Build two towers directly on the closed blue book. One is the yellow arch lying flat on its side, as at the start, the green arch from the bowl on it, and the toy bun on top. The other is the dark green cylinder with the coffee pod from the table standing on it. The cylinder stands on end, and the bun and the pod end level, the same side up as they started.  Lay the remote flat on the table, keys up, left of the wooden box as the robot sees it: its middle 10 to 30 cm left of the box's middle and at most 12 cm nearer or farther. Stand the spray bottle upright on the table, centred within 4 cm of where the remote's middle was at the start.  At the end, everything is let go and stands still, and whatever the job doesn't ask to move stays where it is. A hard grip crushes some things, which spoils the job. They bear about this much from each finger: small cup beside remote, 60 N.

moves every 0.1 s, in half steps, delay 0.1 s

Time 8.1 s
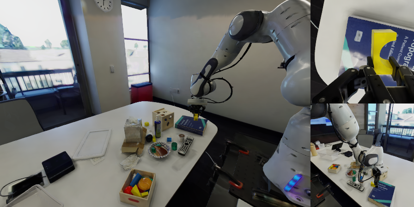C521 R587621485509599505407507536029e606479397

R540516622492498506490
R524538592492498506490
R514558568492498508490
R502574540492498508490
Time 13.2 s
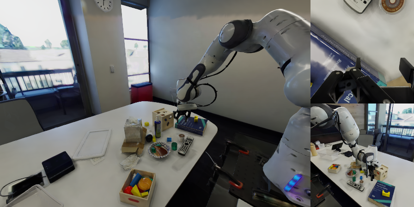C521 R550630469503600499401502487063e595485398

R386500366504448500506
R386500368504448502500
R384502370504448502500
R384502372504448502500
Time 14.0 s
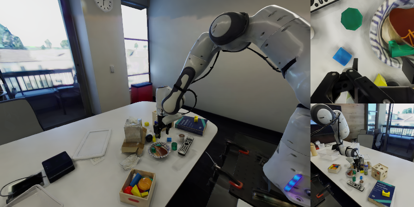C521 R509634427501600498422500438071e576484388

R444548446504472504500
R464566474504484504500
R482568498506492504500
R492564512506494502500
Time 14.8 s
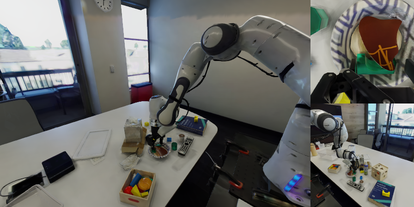C521 R502645418501600496429498429076e569492388

R494502512508496502500
R496504510508498502500
R498504508506498500500
R500504504
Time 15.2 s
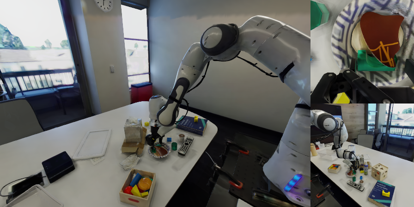C521 R501645420500600499431499428076e568493387

hold
hold
hold
hold
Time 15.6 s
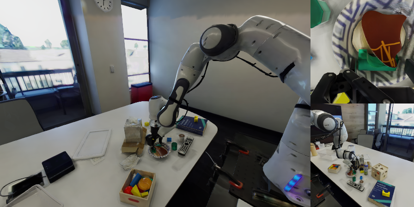C521 R501645420500600500431500428076e568493387

hold
hold
R500514500
R500526502
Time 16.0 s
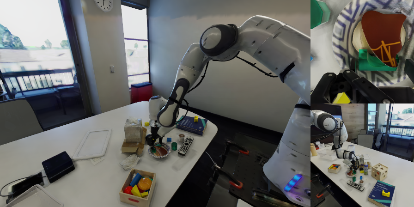C521 R501646420500600500430500428076e568493387

R500534502
R500536502
R498526500
R498514500
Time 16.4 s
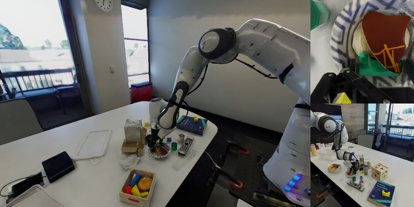C521 R502650420500600499430500429076e567496387

R498504502
R498500504
R498498504
hold
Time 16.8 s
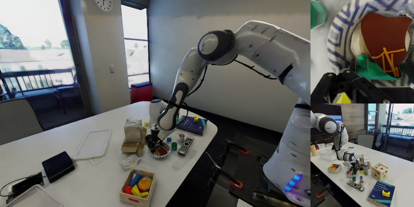C521 R501651420500600499430500429076e567497387

hold
hold
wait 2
R500500500500498500460
R500500500500498500460
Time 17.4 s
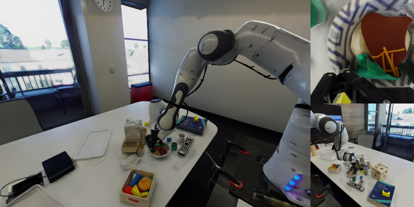C521 R501651420500600500430500428072e566497387

R500500500500498500460
R500500498500498500460
R502482496500498500460
R504462494500500500460
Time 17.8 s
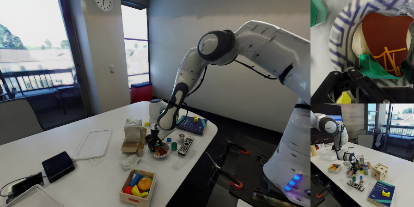C521 R501651420500600500430500428065e566497387

R498434498
R494408500
R506394508498498500490
R524388514498498500490
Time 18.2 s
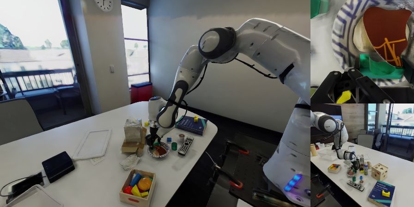C521 R499645423499600502431501428065e567494387

R568404536498492502490
R606422558498488504490
R640442577500484506490
R654454589500482510490
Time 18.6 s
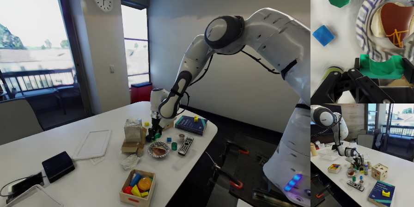C521 R507633434497600505433502426065e576485388

R658460591502478512490
R654460589504478514490
R650458587506476514490
R646456585506476514490
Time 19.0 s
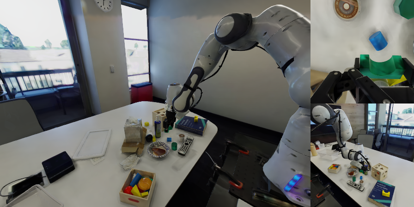C521 R531631453492599508439501421065e591482394

R644456585506476514490
R642456587506476514490
R640458589508476516490
R636460591508476516490
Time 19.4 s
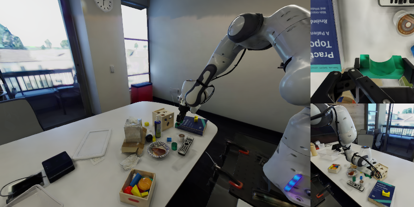C521 R554627469486598511447502415065e610482398

R634464598508476518490
R630470604508476518490
R622474604508478516490
R614478604506480516490
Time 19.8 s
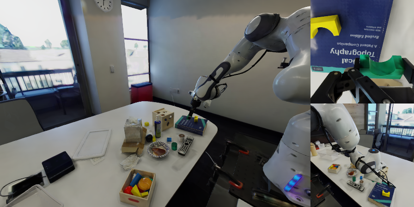C521 R577622484479597515456504411065e629484399

R592486592504482516490
R574494580504482516490
R540520556502488514490
R516544536500492512490
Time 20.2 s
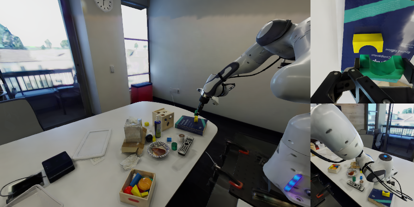C521 R593622496475595517462506408065e642491399

R494548520498494510490
R486544512498494508490
R488522512498496506490
R492504512500496506490
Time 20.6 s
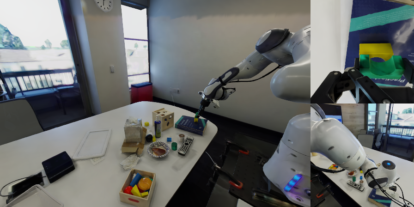C521 R593630497472595515463504407065e644498401

R496492512
R498488510
R498486508
R496486506
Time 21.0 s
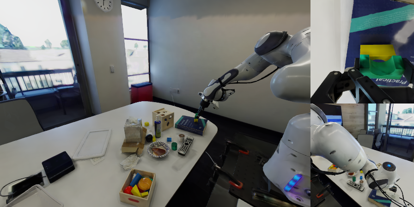C521 R593630498471594516463504407065e644500402

R496488504
R496492500
R500494498
R502498496
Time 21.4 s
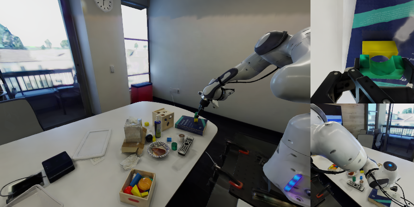C521 R592629499470594516464504407065e644500402

R504498496
R502500498
hold
hold
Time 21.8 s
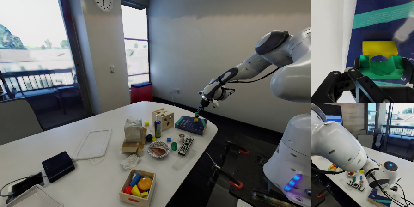C521 R592629499470594515464503407065e644500401

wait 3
R498508504
R498512512
R498520512
R498526514
R498530512
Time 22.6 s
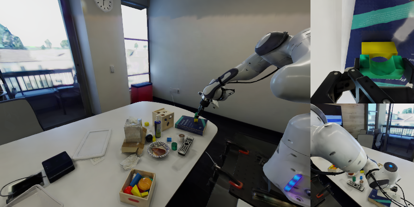C521 R592630499469594515464503407065e644501402

R498532512
R498526512
R500526510
R500520504500500496522
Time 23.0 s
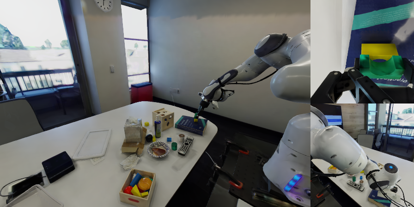C521 R592631499468594515464503407065e644502402

R502514500500500496522
R502508496500500496522
R504498494500500496515
R512476492502500496507
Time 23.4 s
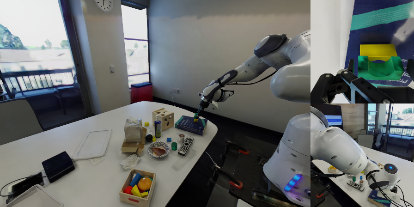C521 R591632499468594515464502407084e644503402

R516456486
R516420466
R512388442
R478404400498500492500
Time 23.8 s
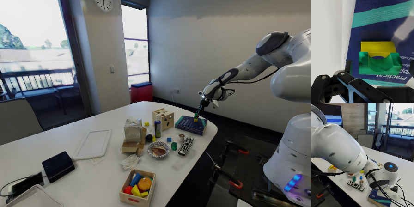C521 R591626498468593515464503407087e645497400

R447432364496500488500
R417466338494500484500
R403488330496502484500
R405496334498504482500
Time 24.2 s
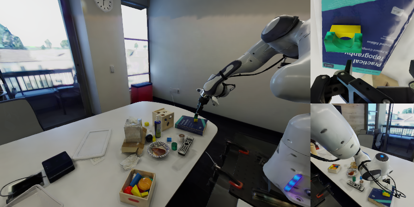C521 R579620479469595511468500405087e640485396

R411496342500504480500
R415492348502504480495
R417488354502504482495
R415484356504504484495
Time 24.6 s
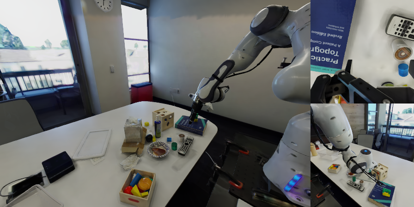C521 R561623456475597506469498405082e623476395

R415484358504504484500
R413484358504504486500
R409484360504502486500
R405482362504502488500
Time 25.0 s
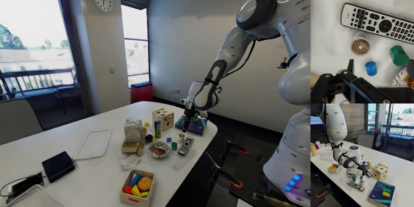C521 R548625436481598504470498404081e605470390

R403484364504504490500
R401484364504504490500
R402486366504504492500
R400488366504504492494
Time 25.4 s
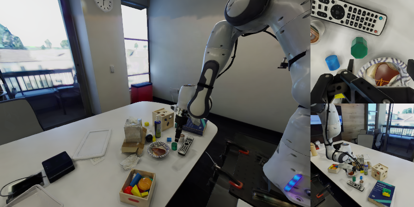C521 R532627413487599502473499404081e586467381

R398488368504506492494
R400490368502506492495
R400492370502506492500
R396494374502504490500
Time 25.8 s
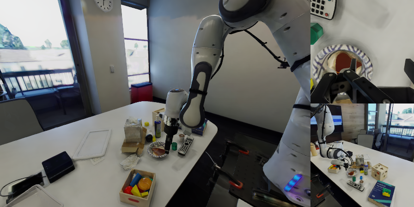C521 R514628387492600501474498403074e570467367

R392496378502504490500
R390500382502504490500
R388506382502504490500
R398518394500504492500
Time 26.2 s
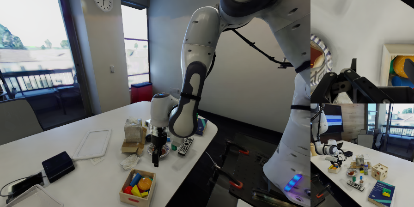C521 R499627367497600500476499403074e561468355

R406526406500506492500
R432548442500506496500
R452568472502508498500
R472568496502508500500
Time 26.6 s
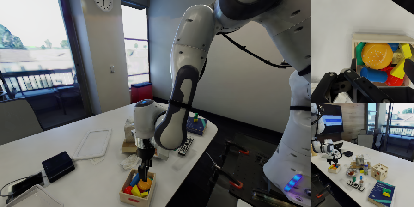C521 R489631353500600499477499403074e554473349

R480562508502508500500
R480540514504506502500
R478520512504506504500
R478506510506506506500
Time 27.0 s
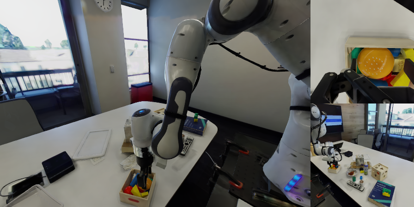C521 R489639353503600498476498403074e550479350

R480500510506504506500
R482498510506504506500
R482500508504504504500
R486500506504504504500
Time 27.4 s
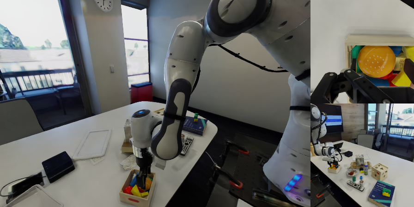C521 R488639354501600498475499403074e550479350

R490500504
R496502504
hold
hold
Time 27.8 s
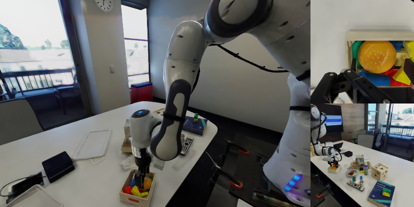C521 R486639354500600500473500404074e549480349

hold
hold
hold
hold
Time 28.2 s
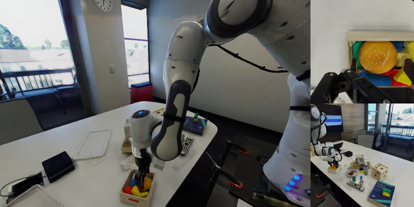C521 R486639354500600500474500404074e549480349

R498512500
R498526500
R498540502
R498550502
R498548502
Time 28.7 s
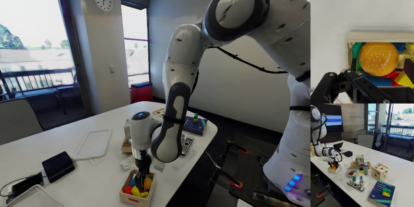C521 R487642354500600500474500404074e548482349

R496544500
R498528500
R500514500
hold
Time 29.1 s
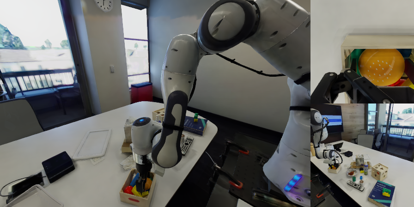C521 R487648355500600499474499404074e546487350

hold
hold
hold
R500498500502500500460
R500498500502500500460
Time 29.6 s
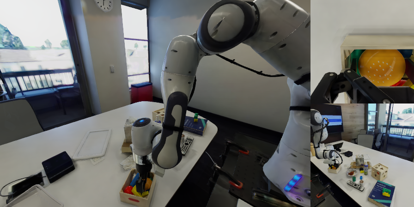C521 R487648354500600500474500403071e545487349

R502500500500500498460
R504502502500500498460
R504502502500500498460
R504502502500500498460
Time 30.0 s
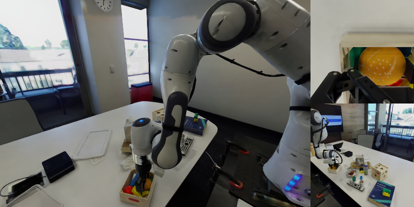C521 R486648354500600500474500403067e545487349

R504502502
R504502502
R504502502
R504502502
R504502502
R504502500
R504502500
R504502500
R504502500
R504502500
R504502500
R504502500
R508484500
R512464498
R512436498
R512410498
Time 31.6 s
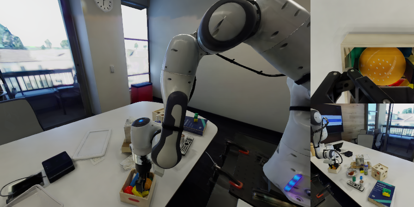C521 R486647355500600500474500404067e546486349

R524398518500510500490
R540396536498520500490
R570412572498538498490
R594430602498552496490
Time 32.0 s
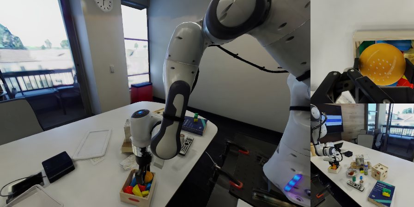C521 R489637361502600502467502406067e551479351

R610442622498562496490
R614448630500568496490
R616450630500570496490
R612450626500570496490
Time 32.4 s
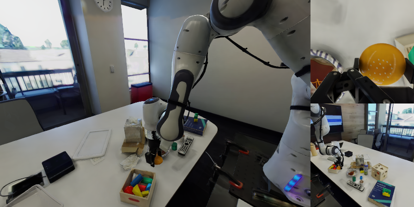C521 R503634380506600502442505418067e557473356

R610450622500570498490
R608450622500570498490
R608452622500570498490
R606452624502572498490
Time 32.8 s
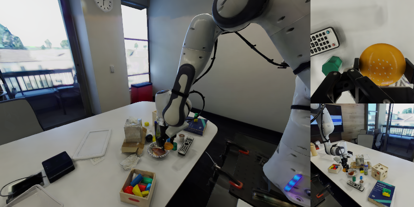C521 R520630403510600501418508443067e564470363

R602454624502572498490
R598456626502570498490
R592458628500570498490
R588460632500570498490
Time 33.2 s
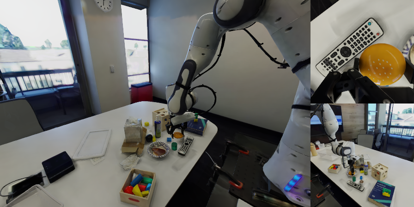C521 R541626426514599498403513480067e571468370

R587462636502570498490
R587468638502570498490
R585476640502570498490
R585482644502570498490
